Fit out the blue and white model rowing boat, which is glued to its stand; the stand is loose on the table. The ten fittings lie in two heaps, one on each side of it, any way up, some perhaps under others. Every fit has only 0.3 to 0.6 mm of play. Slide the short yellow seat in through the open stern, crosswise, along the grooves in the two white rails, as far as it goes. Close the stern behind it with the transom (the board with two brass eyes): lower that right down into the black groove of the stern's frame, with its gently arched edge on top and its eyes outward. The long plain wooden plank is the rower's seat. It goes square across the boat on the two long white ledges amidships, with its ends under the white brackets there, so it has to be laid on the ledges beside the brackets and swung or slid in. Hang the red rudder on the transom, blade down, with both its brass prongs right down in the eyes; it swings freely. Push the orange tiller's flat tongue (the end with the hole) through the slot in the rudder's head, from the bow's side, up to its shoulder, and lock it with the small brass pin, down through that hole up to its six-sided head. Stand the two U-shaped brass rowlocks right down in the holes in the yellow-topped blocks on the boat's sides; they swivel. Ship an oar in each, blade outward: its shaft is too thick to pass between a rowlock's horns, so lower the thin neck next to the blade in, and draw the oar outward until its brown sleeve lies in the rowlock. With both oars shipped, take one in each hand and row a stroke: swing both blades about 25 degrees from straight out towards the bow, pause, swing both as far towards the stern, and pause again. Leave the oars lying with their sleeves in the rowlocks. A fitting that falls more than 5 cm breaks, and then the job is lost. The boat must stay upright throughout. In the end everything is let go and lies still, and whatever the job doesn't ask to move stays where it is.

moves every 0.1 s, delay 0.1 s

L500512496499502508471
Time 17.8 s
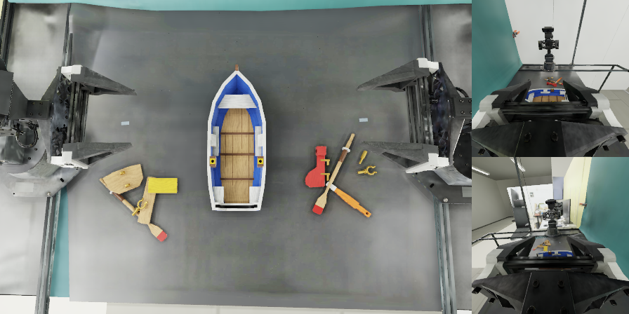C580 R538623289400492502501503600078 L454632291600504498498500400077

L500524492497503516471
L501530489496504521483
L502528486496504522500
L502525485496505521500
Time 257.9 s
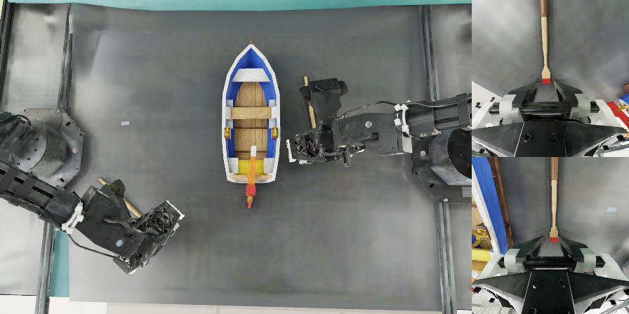C580 R537702291497600505599502515034 L450702245500600501567499575034

R508507501 L494507503
R508507501 L496505502
R507506501 L497503501
R504503500 L498502501
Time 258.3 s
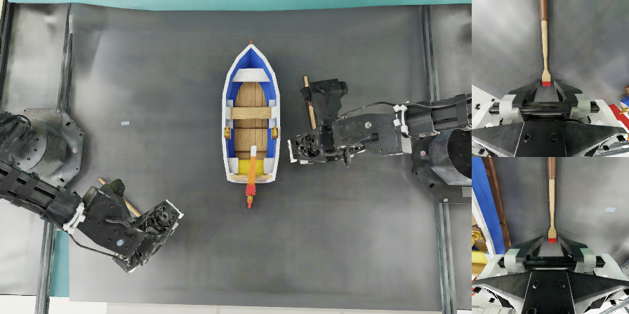C580 R538703291498600505599501515034 L449703246498600503567499574034

R500500500 L500500500
R500500500
R501500500
hold
R500500500500500500465 L501500500500500500466
R500500500500500500465 L501500500500500500466
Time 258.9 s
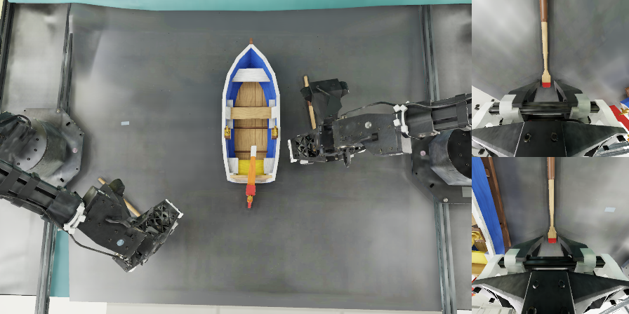C580 R538703291498600505599501515028 L448703246498600503567499575028

R500500500500500500479 L500499500500500500480
R500500500500500500482 L500499500500500500482
R500500500500500500482 L500499500500500500482
R500500500500500500482 L501500500500500500482
R500497500 L501497500
R500495500 L501495500
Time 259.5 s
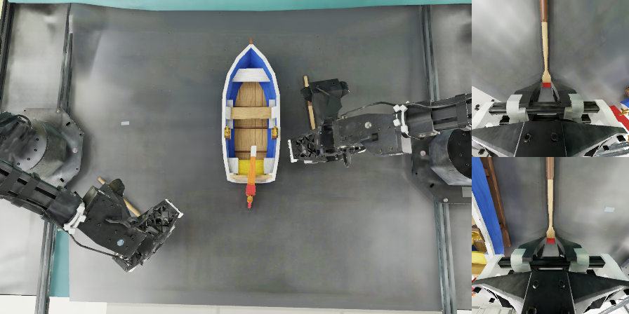C580 R538703291499600505599501515019 L448703246497600503567499575019

R499489500 L501490499
R498484500 L502484498
R496477499 L503478498
R494473499 L504474498
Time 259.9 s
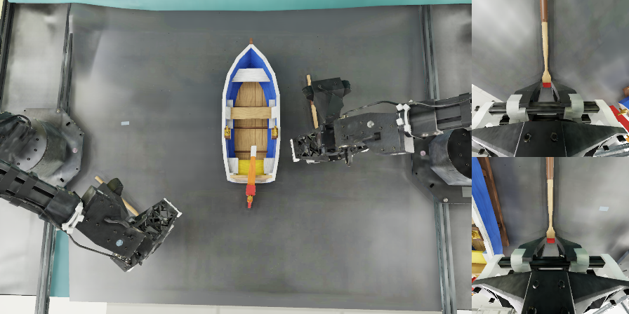C580 R539701291501600505599498514019 L447701246496600504567500575019

R494480499 L504480498
R494487499 L504488497
R494492499 L503493498
R494493499 L504494498
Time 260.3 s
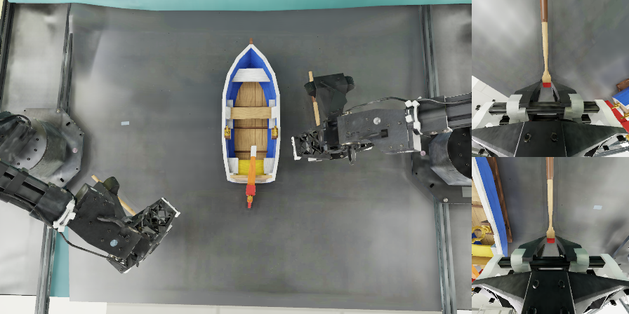C580 R539696291501600505599498514019 L448697246496600504567499575019

R494493499 L503494497
R494493499500499503490 L503495498
R495495499 L503496498
R497498500 L502498499
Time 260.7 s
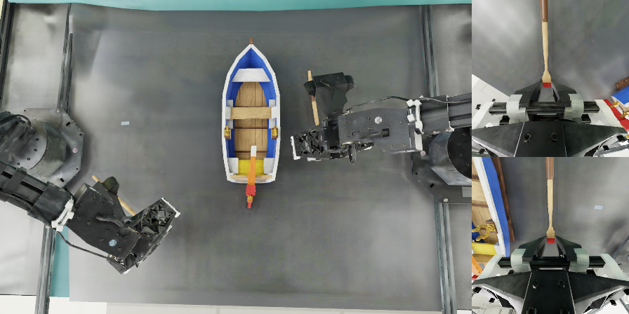C580 R538695291499600505599500514019 L448696246497600504567499575019

R498499500
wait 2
R499489501500497501490 L501488503499504499490
R498478501500493501490 L503476506499507498490
R496478502500487503490 L506474511498513497490
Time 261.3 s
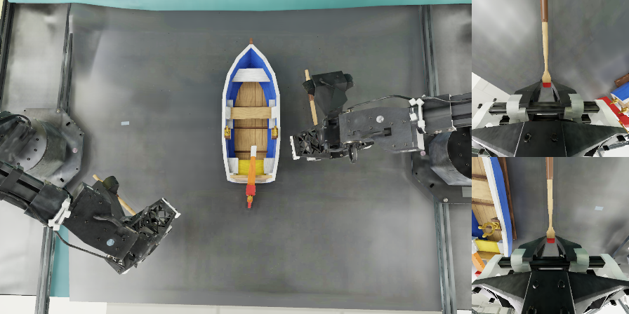C580 R538693291498600505598501517019 L448693246498600503569499573019

R494483503499483504490 L509478516497517496490
R492489505500482504490 L511483519497519495490
R492490506500482504490 L509486520498519495490
R491491506501481505490 L508489521499519495490
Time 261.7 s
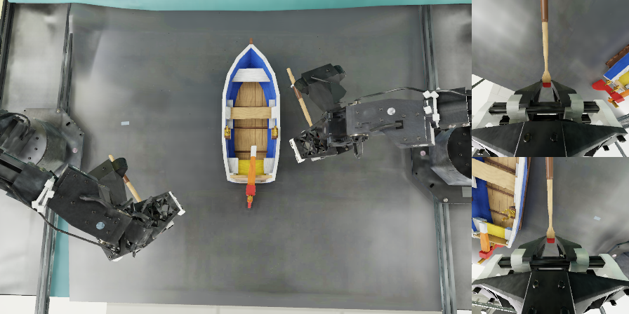C580 R536687292493600504592505539019 L452685250504600498583497555019

R491491506501482505490 L506490520499520495490
R490492506501482505490 L507490520500520495490
R491492505501482505490 L507491520500519495490
R491492505502482505490 L507492520501519494490
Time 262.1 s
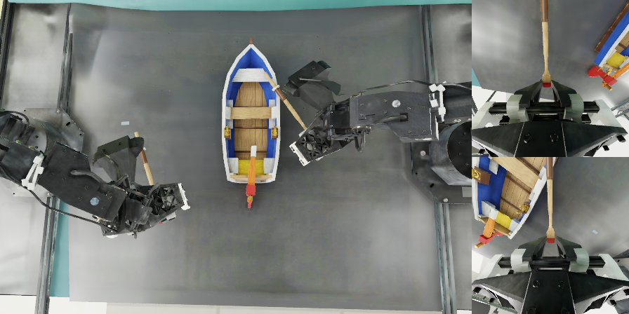C580 R533684293488599502578508561019 L455679256511599494594492532019

R490492506502482506490 L507493520502519494490
R490493506503481506490 L507494520503519494490
R490493506503481506490 L507495520503519495490
R490492505504482506490 L507495520504520495490
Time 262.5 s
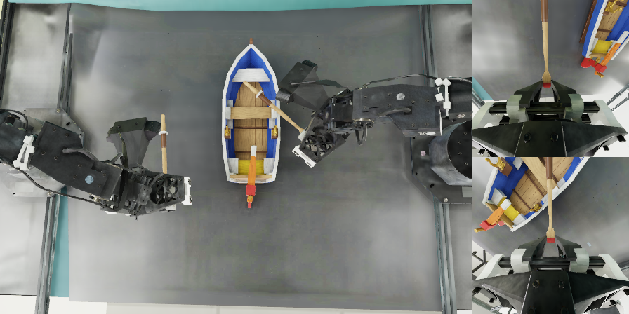C580 R531682295482598501559510580019 L458675262517598492598483507019

R490492505504482506490 L507496521504519495490
R490492505504482505490 L507497520505519495490
R490493506504483505490 L508498519505519495490
R492494505502490504490 L504501514504512497490
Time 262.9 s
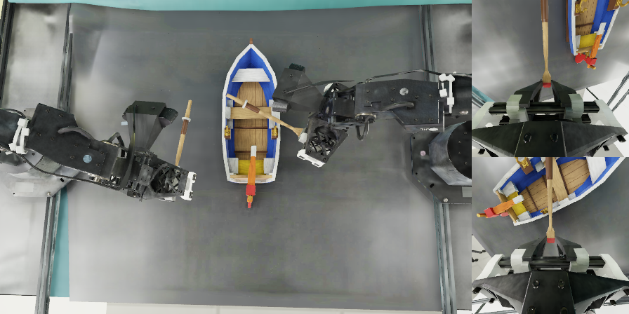C580 R528680296476597501537508593019 L461672268522597491595476481019

R492495504503490505490 L501503508502505499490
R491494505504486505490 L499505503
R490495505505483506490 L499505502
R490495506505483506490 L499505502
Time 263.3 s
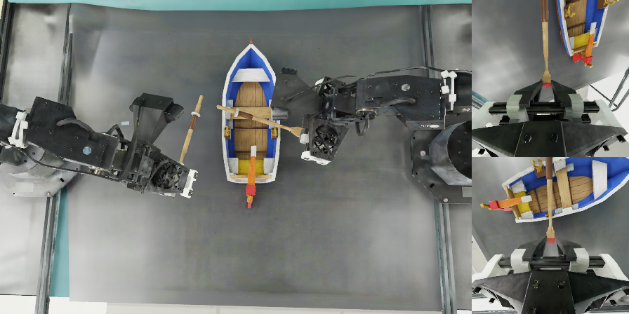C580 R526678297472596500518505598019 L462672270524597491593474474019

R492499505504488505490 L499504502
R494503504502493503490 L499505502
R496507502501496502490 L500503502
R497511503501496501490 L500503502
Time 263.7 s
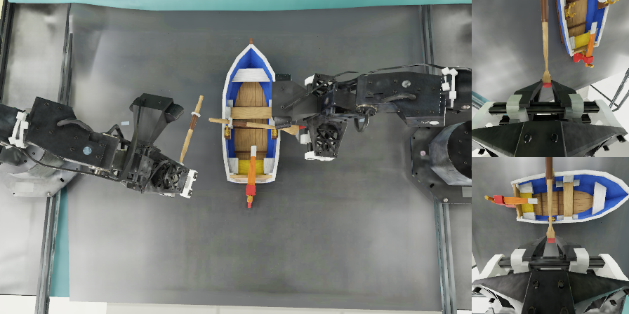C580 R523677298467594500502500600019 L462672270524597492593475473019

R499512502 L500502501
R502511502 L500502501
R503509502
R503508502
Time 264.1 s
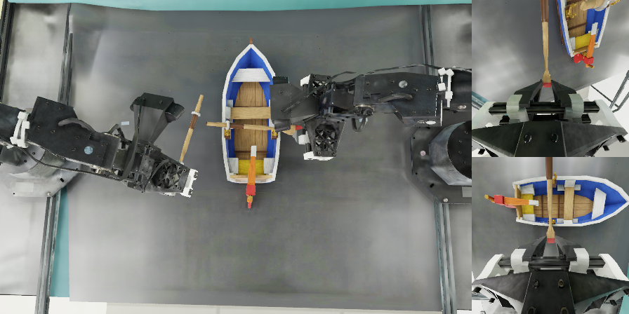C580 R522678298465594500498499600019 L462673270524597492593475473019

R503508501
R503508501
R503506501
R502504501
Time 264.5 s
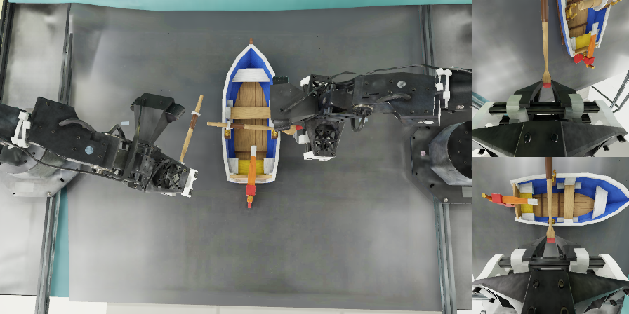C580 R522679298466594500498499600019 L462673270523597492593475473019

hold
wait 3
R500501500
R500502500
R500503500
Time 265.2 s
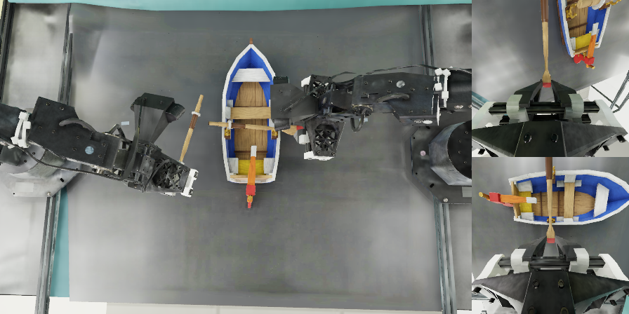C580 R523680299466594500499500600019 L462673270523597492593475473019

R500503501
R500504501
R500504500501501501490
R500504500
